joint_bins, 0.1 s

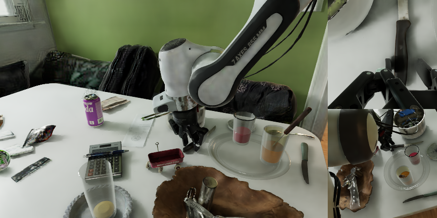R joints 1 47 16 -97 -36 136 -58, 636 127 14, 1 -24 -97, -99 -12 1, 44. Camera 229 557 428, 71 -56 -43, -63 -78 -3

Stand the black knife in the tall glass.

128 128 128 128 128 129 128 128
